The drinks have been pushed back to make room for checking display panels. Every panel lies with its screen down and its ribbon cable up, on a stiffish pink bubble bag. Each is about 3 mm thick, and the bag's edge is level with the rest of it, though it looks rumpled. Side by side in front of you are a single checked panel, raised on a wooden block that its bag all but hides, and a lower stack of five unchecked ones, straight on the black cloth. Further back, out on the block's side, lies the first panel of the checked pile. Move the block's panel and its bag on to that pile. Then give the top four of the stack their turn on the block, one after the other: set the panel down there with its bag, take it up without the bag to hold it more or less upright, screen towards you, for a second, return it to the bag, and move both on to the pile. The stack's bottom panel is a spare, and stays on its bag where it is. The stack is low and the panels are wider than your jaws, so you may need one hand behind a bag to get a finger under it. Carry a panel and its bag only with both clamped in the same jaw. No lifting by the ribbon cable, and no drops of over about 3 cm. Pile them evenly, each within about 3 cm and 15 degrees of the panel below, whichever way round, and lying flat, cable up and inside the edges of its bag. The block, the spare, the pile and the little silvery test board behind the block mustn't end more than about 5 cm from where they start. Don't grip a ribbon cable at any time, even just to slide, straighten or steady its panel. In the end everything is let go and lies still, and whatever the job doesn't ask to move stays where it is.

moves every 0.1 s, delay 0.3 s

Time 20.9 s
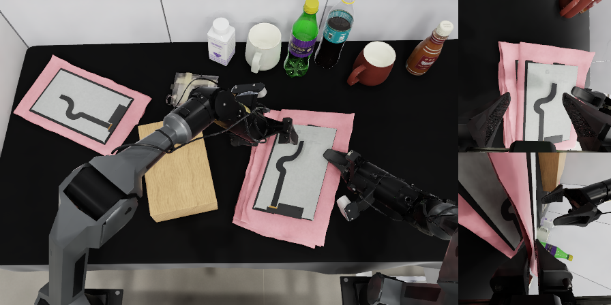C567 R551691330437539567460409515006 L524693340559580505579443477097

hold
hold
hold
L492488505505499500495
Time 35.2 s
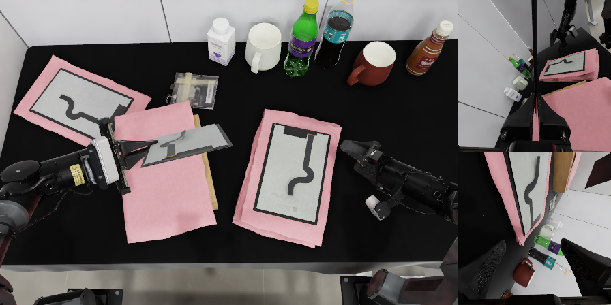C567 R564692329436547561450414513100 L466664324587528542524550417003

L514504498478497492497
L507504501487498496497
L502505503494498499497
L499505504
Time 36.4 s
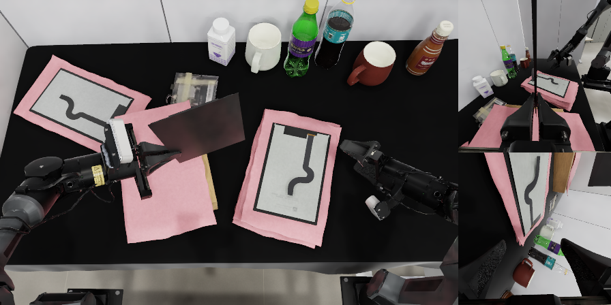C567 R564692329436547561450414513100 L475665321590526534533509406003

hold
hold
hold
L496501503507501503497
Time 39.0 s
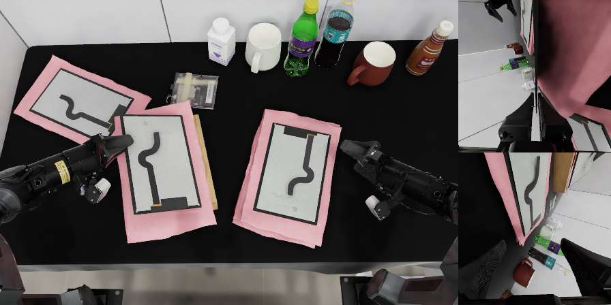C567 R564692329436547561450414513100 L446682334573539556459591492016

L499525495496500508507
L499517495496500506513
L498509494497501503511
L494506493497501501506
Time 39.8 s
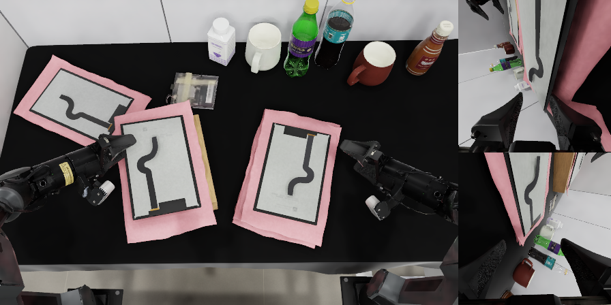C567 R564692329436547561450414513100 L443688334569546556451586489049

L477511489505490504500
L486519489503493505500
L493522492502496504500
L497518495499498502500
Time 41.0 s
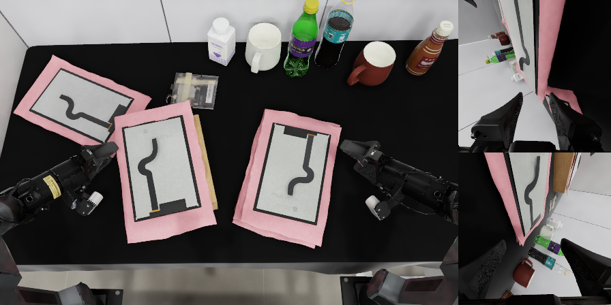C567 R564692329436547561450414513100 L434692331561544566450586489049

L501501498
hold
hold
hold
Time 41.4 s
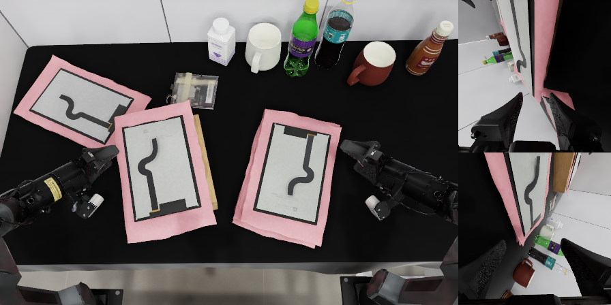C567 R564692329436547561450414513100 L434693330561546565450585487049

hold
L514506502
L528512504
L534512506
L532509509
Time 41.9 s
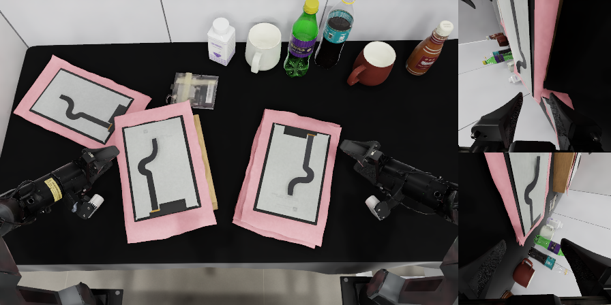C567 R564692329436547561450414513100 L435694330561546564450586487049

L518499507502499501492
L506491505501499501492
L500481503501500498484
L500472503502500496487
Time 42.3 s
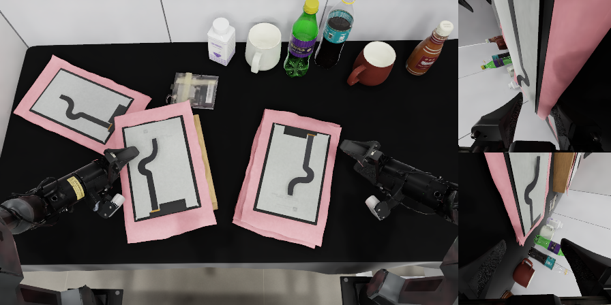C567 R564692329436547561450414513100 L446697332562546563450585487046

L504466504504500493479
L507463505505500492485
L510464505505501491476
L510469505504500492482
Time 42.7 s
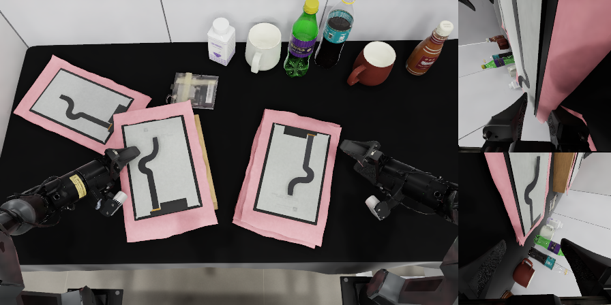C567 R564692329436547561450414513100 L446693331562546563452586485024

L508478505502499496489
L507488504501499500494
L505485504502500501494
L503480504502500500494
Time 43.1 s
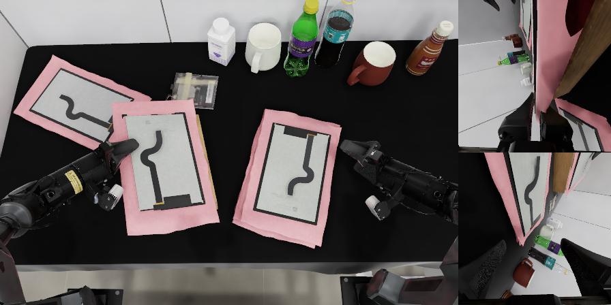C567 R564692329436547561450414513100 L449683332567537565461591488006

L501472503
L501464503
L501468503
L502476503503500498495
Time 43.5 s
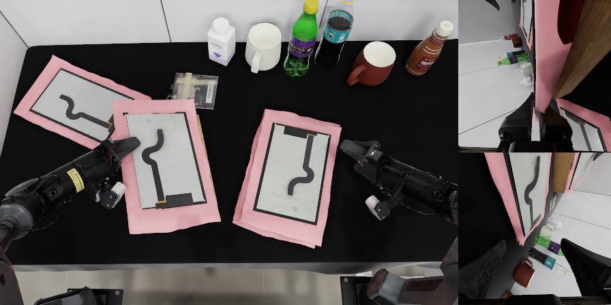C567 R564692329436547561450414513100 L450680333566539565459590487005

L502484503503500498495
L502486503503500499495
L502486504504500499495
L502486504504500498495
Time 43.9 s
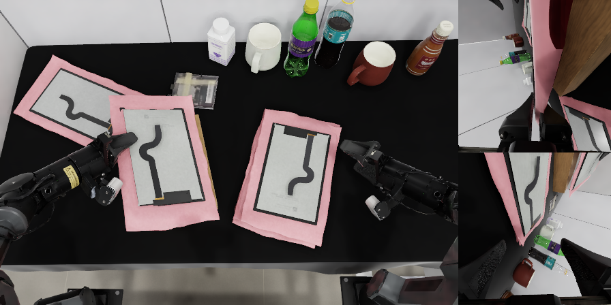C567 R564692329436547561450414513100 L450676333566539564459590487005

L502488503503500498495
L502491502
L502494501
L501496500
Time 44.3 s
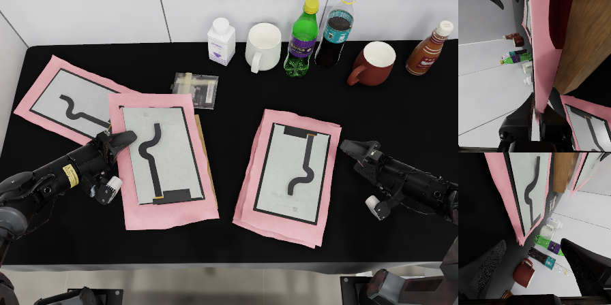C567 R564692329436547561450414513100 L449674333565539565458590488005

L501498500
hold
hold
hold
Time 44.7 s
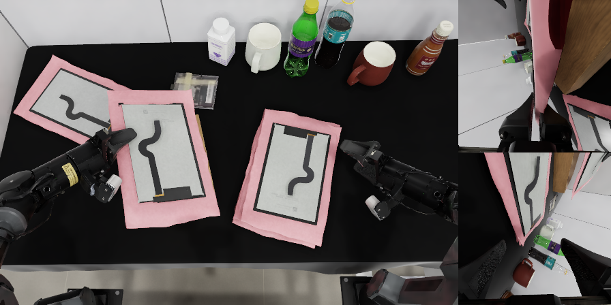C567 R564692329436547561450414513100 L450673334566537565460591489005

hold
L493488509505496501495
L487476518509493502495
L469472536511484501495
L453474551511477501495
L437487558507471500495
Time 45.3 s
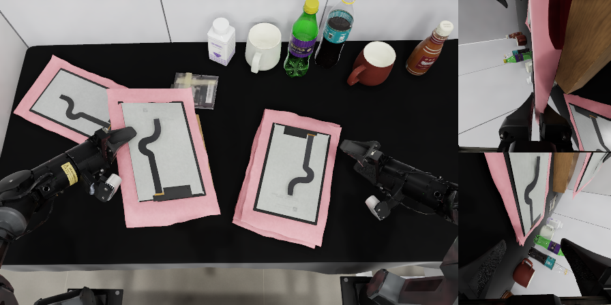C567 R564692329436547561450414513100 L450670335565535567460591491005

L429499560503468499495
L424514554499468498495
L423523549496468498495
L423534540494469498495
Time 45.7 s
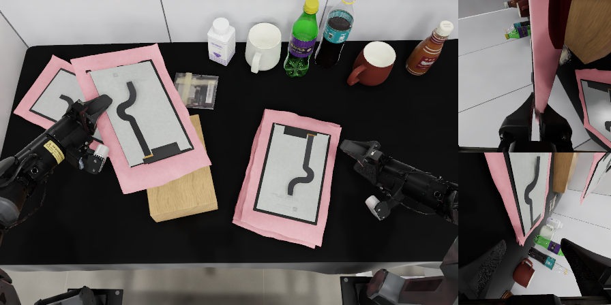C567 R564692329436547561450414513100 L433661352545525586463593492005

L424542534492471498495
L430551524491474498495
L436556517490476498495
L452554509491482499495
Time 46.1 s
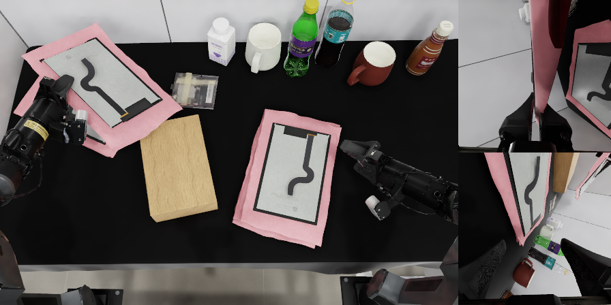C567 R564692329436547561450414513100 L409670365514528595473593476005

L465550503493487500495
L481537501496493502495
L491526500499498502495
L497520498499500502514
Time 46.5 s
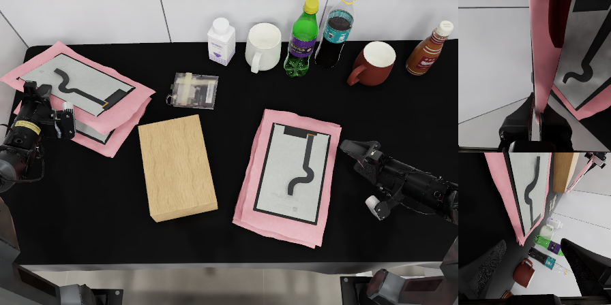C567 R564692329436547561450414513100 L392688369494538592484591462005

L499519496499501502513
L498522494496501504526
L498527493493502505517
L500527495491502505534
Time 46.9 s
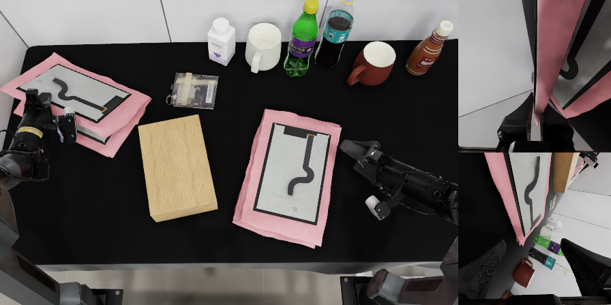C567 R564692329436547561450414513100 L390693369491538592485591461012

L501524496490502505527
L499519491492501504514
L496516486493501503500
L492514478495502503500
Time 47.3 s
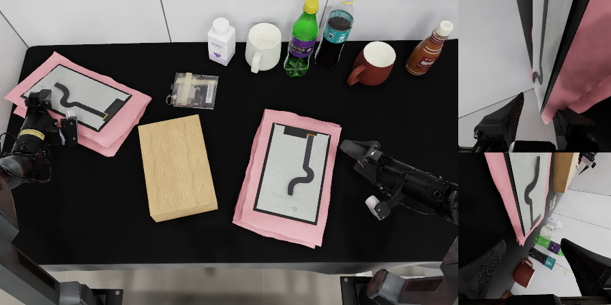C567 R564692329436547561450414513100 L389697369490540591483589458058

L489512471495502502500
L488508467496502502500
L489506466497502502500
L491497470497503502500
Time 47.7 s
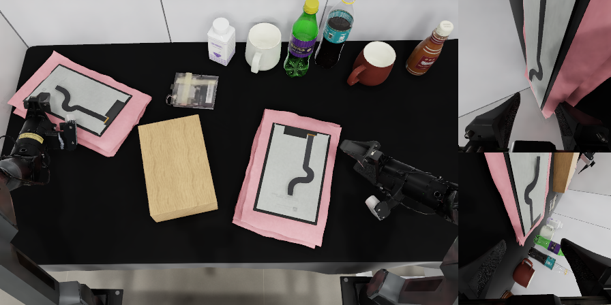C567 R564692329436547561450414513100 L386700365489543589482588455059

L494488475497503502500
L499493482497503501500
L501504487495502501500
L502513490494501501500
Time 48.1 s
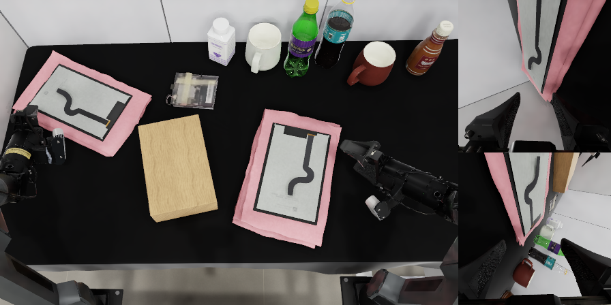C567 R564692329436547561450414513100 L382696357489541590482588457059

L502514491494501501500
L502514491494501502500
L502514491494501502500
L502512493495501502500
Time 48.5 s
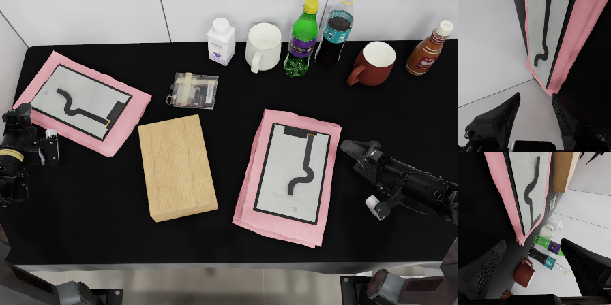C567 R564692329436547561450414513100 L382693356489541591482589458059

L501507496497501502500
L500504498
hold
hold
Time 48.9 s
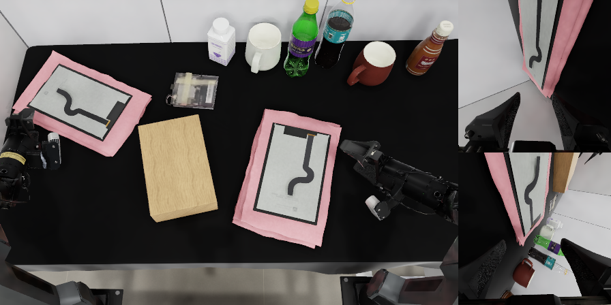C567 R564692329436547561450414513100 L383696354489544589481587455059

hold
hold
L503484498502498498505
L506468495504495497505
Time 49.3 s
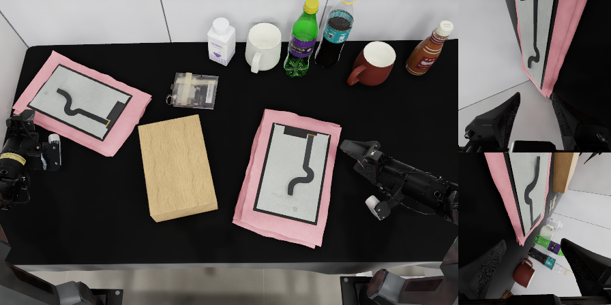C567 R564692329436547561450414513100 L382696353489545589480586454059

L528455498505491486508
L549451502504488475506
L566460506501486463508
L573469507498486457506
L576477508494487455508
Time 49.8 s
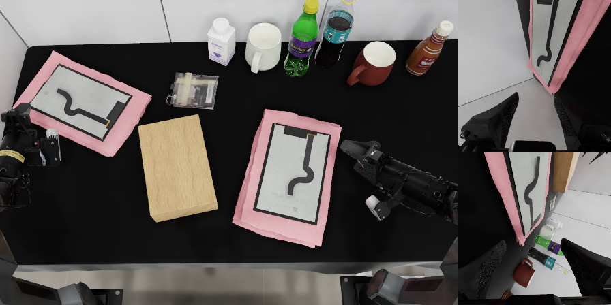C567 R564692329436547561450414513100 L390684353487542590491590457068

L579481509492488455505
L581485508488489455508
L584489506485490456506
L586492503482490458508
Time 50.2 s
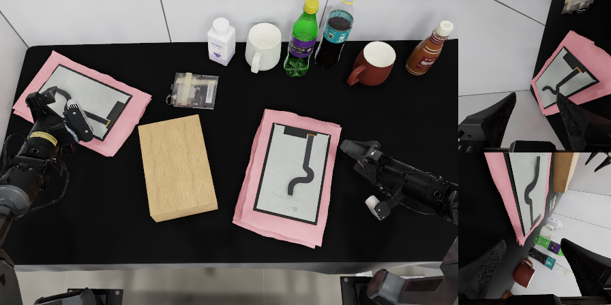C567 R564692329436547561450414513100 L414677356496550586536581454077

L587497501479490460505
L587502498475490462508
L587504496473491464506
L588506493471491467508
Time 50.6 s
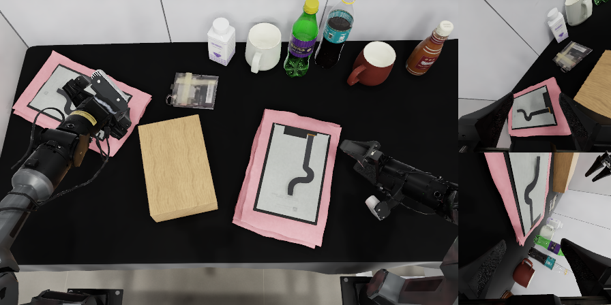C567 R564692329436547561450414513100 L442673359513561578571549450087

L589507490470492469505
L589509486468492472505
L589510483468493473500
L587513479467493476500
